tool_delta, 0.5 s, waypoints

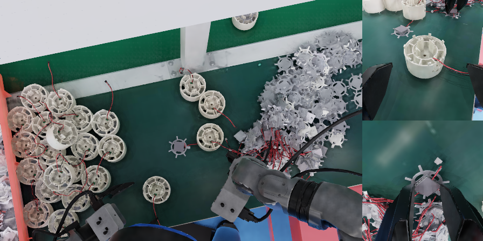R 125 903 77, 7 99 11, -87 1 50, 25. L -77 874 14, 76 36 53, 57 -1 -82, 78. Camera 917, 0 98 20, 100 0 0

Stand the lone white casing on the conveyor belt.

R503502469499500490488 L500500500500499500499
